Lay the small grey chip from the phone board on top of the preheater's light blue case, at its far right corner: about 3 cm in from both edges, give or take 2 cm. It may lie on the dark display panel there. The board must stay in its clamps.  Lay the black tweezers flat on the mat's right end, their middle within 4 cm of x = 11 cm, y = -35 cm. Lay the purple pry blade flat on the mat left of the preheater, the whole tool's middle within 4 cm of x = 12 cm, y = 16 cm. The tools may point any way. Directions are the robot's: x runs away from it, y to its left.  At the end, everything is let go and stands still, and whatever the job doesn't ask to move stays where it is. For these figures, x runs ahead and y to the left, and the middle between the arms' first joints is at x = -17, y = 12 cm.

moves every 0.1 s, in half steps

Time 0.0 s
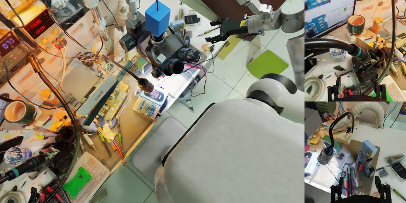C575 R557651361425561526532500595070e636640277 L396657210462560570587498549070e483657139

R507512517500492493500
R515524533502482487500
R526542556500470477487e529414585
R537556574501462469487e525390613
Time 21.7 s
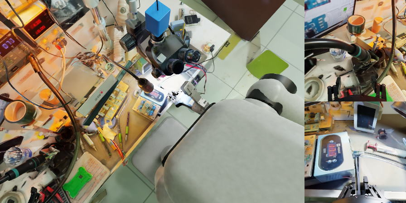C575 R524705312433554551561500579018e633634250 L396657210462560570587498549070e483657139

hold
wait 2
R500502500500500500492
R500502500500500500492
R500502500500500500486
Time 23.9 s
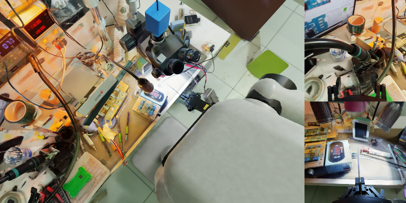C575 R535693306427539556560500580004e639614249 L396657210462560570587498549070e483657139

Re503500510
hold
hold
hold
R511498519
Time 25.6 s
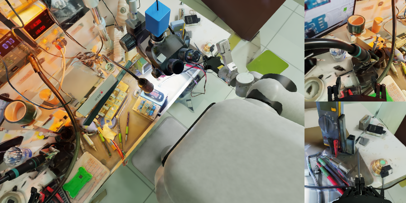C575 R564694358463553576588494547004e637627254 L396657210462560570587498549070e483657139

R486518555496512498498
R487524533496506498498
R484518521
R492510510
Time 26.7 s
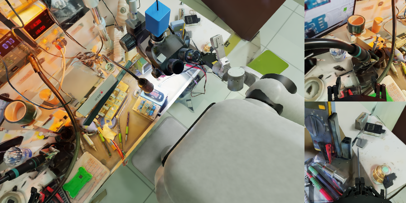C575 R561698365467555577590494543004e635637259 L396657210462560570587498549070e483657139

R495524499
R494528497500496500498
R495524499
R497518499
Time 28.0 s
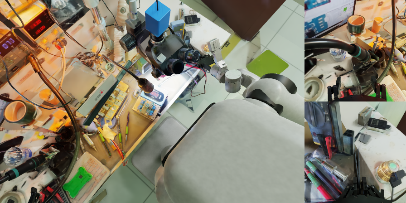C575 R560705365465555576589493546012e634639261 L396657210462560570587498549070e483657139

R500496500500500500506
R502498499500500500505
R503498501
R504490500
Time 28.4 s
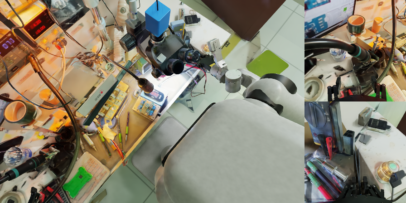C575 R560704365465555576589494546017e635639261 L396657210462560570587498549070e483657139

R503484498
R502476496
R504470495499498498500
R506454494496490500500
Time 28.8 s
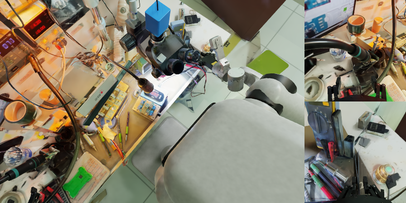C575 R560699364463555575588494548017e636635260 L396657210462560570587498549070e483657139

R507440491494480501500
R512436493493474500500
R515440494491472501500
R514456496495478499500e506472490
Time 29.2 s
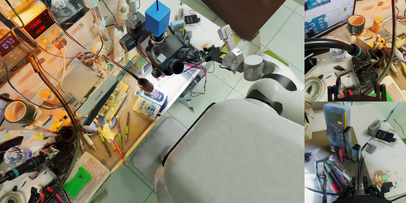C575 R561687362449558563578500563017e640624260 L396657210462560570587498549070e483657139

R513472499496486498500e495498484
R506484503
R503492505
hold
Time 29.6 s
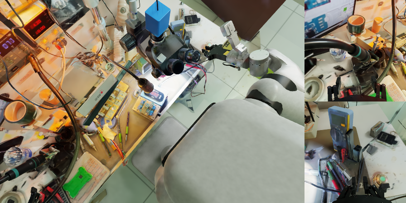C575 R562684362447559560575500566017e640624259 L396657210462560570587498549070e483657139

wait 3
L519504517501510502500
L536510534503520501500
L564520557504534500490
L580526573505544501490e514478476
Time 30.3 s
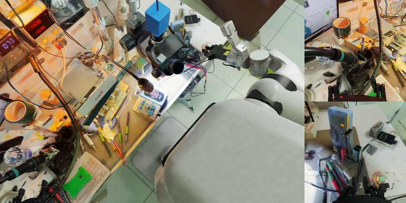C575 R562684362447559560575500566017e640624259 L405658219475557578595499532065e484657139

L591528579505546501485e509470472
L590534574503542501490
L592532578504540500488
L592528578504540500492e483476487
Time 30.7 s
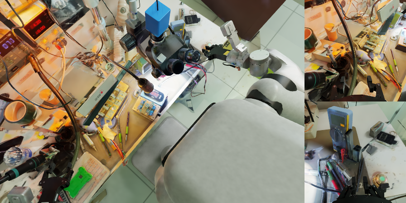C575 R562684362447559560575500566017e640624259 L423664235498554584600500502050e484654136

L592526578504536500489e476470484
L592534573500532500492
L596532576502530499490
L595526579504526500493
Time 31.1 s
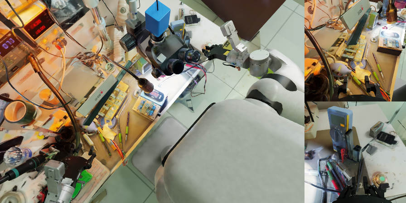C575 R562684362447559560575500566017e640624259 L441670250517552584598500481038e479651135

L594526577504524500491
L596526576503524501494e462506522
L595526574502522499491e458512532
L596526576503522498493
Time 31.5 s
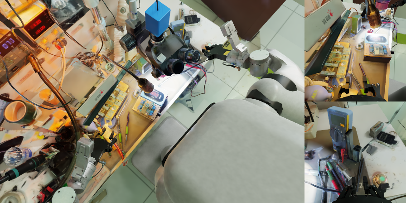C575 R562684362447559560575500566017e640624259 L460676266529550581594500466028e473654141

L594526577504520500492
L594526577503516498495
L595526574502512499500
L596526576502508499500
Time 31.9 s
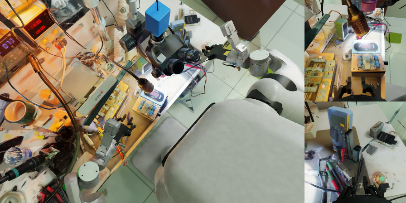C575 R562684362447559560575500566017e640624259 L478682280536550579591501458022e470663152

L587522565
L576518555
L553514538
L538510529
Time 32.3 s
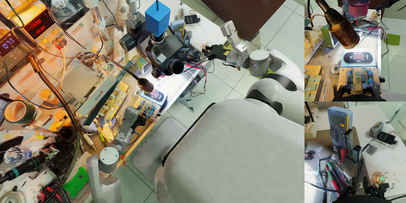C575 R562684362447559560575500566017e640624259 L490686290538549579590500456022e473669161

L522508517
L516504511
L507502508
L502500503
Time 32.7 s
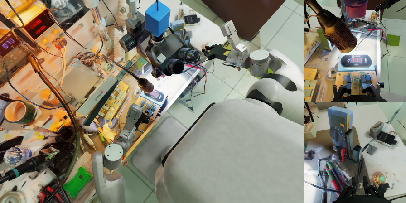C575 R562684362447559560575500566017e640624259 L493687292538548579590500456022e474671164

hold
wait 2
L503506501500504500500
L505510501500508500500
L504514500500506500500
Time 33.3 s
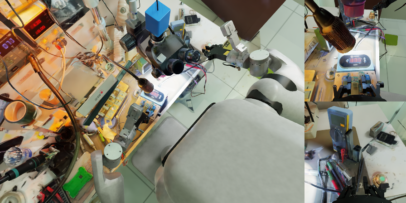C575 R562684362447559560575500566017e640624259 L494688293541548578589500454022e473671164

L500516500
L502516499
L501514497
L501510497
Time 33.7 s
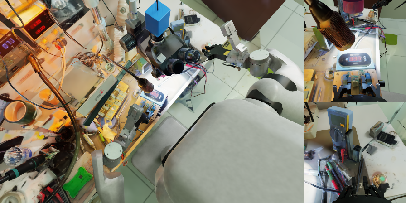C575 R562684362447559560575500566017e640624259 L494690293541548577588500453022e473671164

L499508498
L500508500
L502508499
L502504499
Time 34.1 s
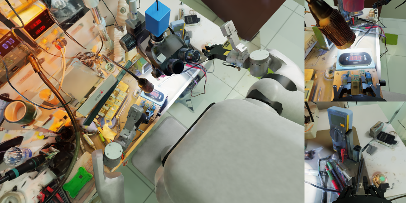C575 R562684362447559560575500566017e640624259 L494691293541548578588500453022e473671164

L501504497
L501504497
L502504499
L502504499
L501504497
L501504497
hold
L499502498498500501490
L499502498498500501490
L499502498498500501481
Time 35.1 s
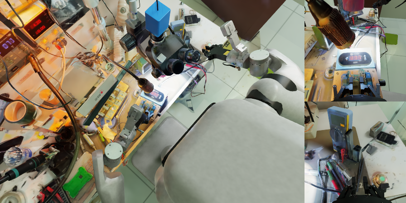C575 R562684362447559560575500566017e640624259 L494691293541548577588500453012e473671164

L500502500500500500486
L500500500500500500493
L500500500500500500493
L500500500500500500493
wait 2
L500496500
L500492500
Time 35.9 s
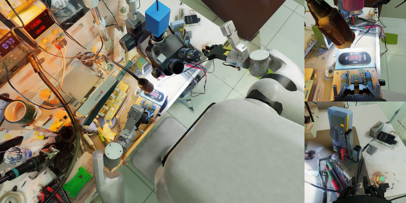C575 R562684362447559560575500566017e640624259 L494691292541549577588500453009e473671164

L500484500
L498476501
L498478504
L498486504
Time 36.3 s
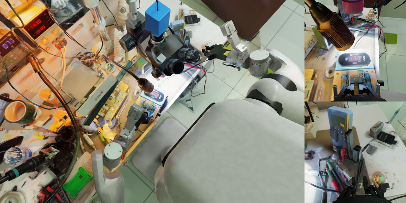C575 R562684362447559560575500566017e640624259 L494689292541549577588500453009e473671164

L499490503
L499490503
L499494503
hold
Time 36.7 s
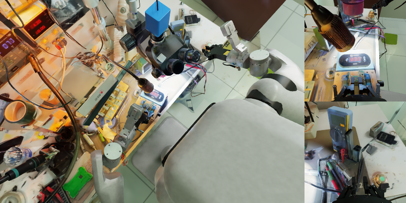C575 R562684362447559560575500566017e640624259 L494688292541549577588500453009e473671165

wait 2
L504498514500494500493
L506500529502486499493
L515500549503476498493
L521504559502468499493
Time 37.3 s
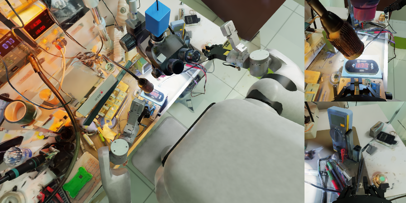C575 R562684362447559560575500566017e640624259 L494688300529548583594502467009e479675169

L527502565502468496493
L530502566504468495493
L526510559502474496493
L527516549500482496493
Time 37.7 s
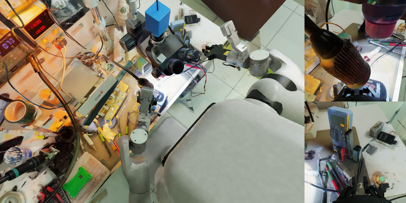C575 R562684362447559560575500566017e640624259 L497689313511545588599501487009e493680178

L513520534499492498493
L511520519
L502518508
L502512503
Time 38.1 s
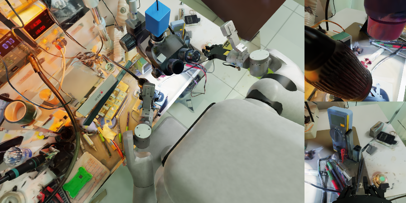C575 R562684362447559560575500566017e640624259 L498692316509545589599500489009e496681182

L503510501
L503508501
L503506501
L502504499
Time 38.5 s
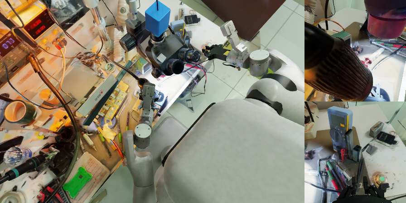C575 R562684362447559560575500566017e640624259 L499693317510546589599500489009e497681182

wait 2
L502502499500500500514
L500500500500500500512
L500500500500500500509
hold
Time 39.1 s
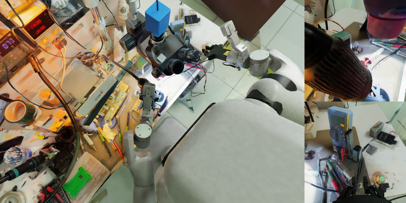C575 R562684362447559560575500566017e640624259 L499693316510545589599500489019e497681182

hold
hold
L500494496
L499488494
L499482487
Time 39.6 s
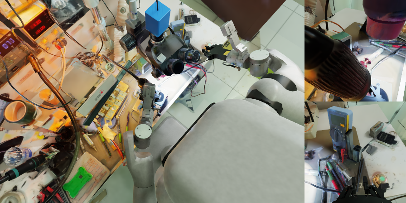C575 R562684362447559560575500566017e640624259 L499691316509545589599501489019e496681181

L499478482e486498488
L496474465e485494471
L493472453
L488470428497502499500
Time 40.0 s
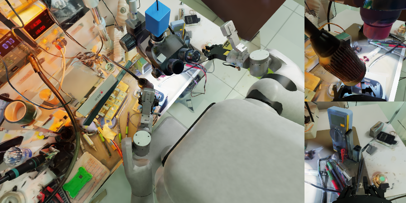C575 R562684362447559560575500566017e640624259 L498686308510546588599500489019e494679174

L483468412496506500500
L472466410511514498500
L465466409524522497500
L452480407516524500500
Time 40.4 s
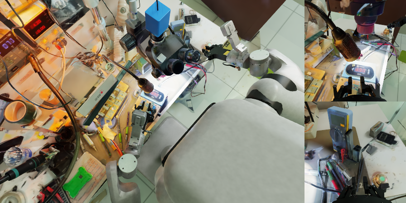C575 R562684362447559560575500566017e640624259 L495679293521537591598499478019e488672157

L452482410509526499500
L459484434501520502500
L467494452496512505500
L484494477499506503500
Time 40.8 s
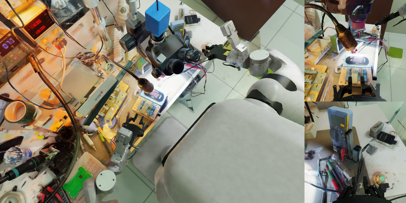C575 R562684362447559560575500566017e640624259 L488675278534535587593500463019e480661144

L493498492
hold
hold
hold
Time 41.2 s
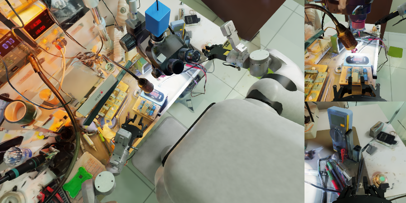C575 R562684362447559560575500566017e640624259 L487675278535535587593500463019e480660143

hold
hold
hold
hold
